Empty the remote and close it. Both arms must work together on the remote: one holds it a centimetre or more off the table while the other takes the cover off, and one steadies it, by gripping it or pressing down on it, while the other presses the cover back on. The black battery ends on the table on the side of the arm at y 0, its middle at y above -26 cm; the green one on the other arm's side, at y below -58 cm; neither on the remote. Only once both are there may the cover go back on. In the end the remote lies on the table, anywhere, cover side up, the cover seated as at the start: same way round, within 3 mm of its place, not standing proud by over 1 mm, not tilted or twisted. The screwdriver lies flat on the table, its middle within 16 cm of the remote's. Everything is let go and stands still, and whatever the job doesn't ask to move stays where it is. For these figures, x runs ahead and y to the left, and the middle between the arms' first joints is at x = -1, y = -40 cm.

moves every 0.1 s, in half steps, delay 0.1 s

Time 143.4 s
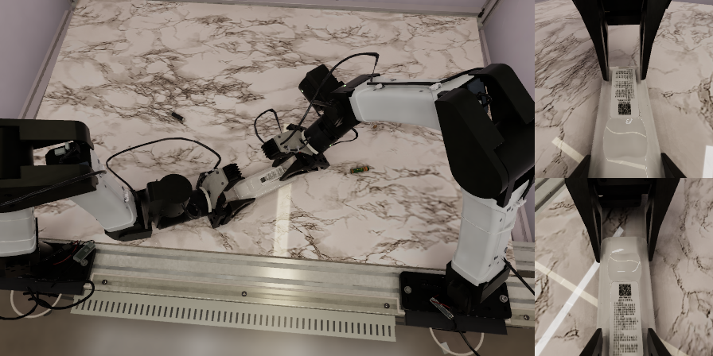C565 R507672331435569469458501591035 L491677322583538540543499410051

R500490502 L505498491
R502486502 L505498491
R504482504500500498500 L505498490
R506478503 L505498490
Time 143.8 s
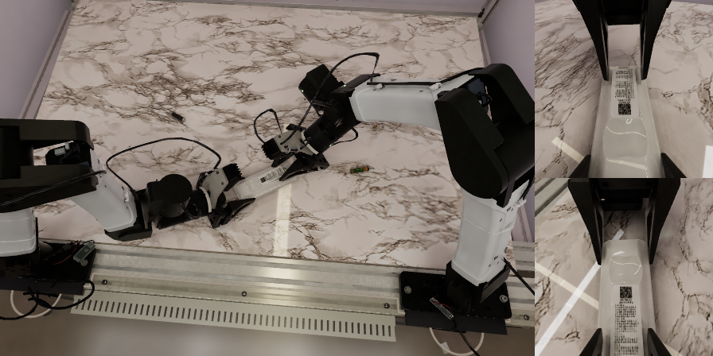C565 R507671331434568468457501590035 L491677322583538540543499410051

R509474505500498496500 L505498491
R507474507 L505498491
R503474510 L505498491
R501478510 L505498490
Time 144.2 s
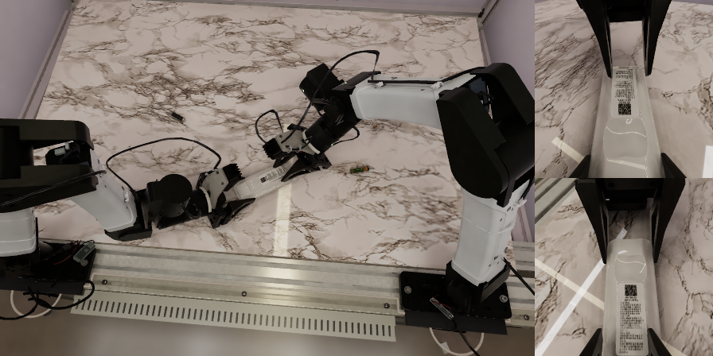C565 R508670330435569466456503590035 L491677322583538540543499410051

R501480510 L505498490
R499480512 L505498491
R499480512 L505498491
R499482512 L505498491
